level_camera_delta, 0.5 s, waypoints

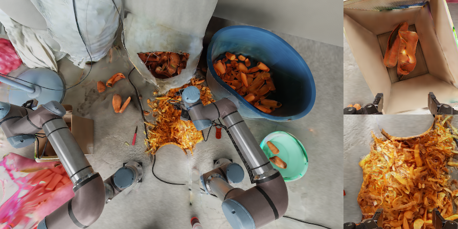R 96 968 239, 0 100 0, -97 0 26, 79. L -652 907 159, 0 100 4, -98 -1 20, 72. Camera 1234, 2 98 22, 100 -2 0

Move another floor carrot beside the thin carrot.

R500500500 L564505669513482499499
